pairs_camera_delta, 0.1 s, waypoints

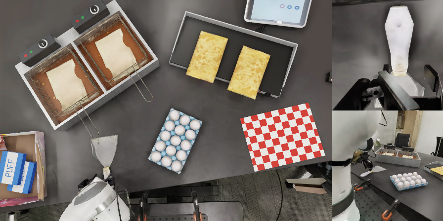R -260 275 1016, 3 -18 98, -100 9 4, 56. Camera 1072, -5 -13 -99

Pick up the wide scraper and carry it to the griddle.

position x=+2 y=+1 z=+2 rotation rx=-0.2 ry=-0.2 rz=-1.1 grip=+1
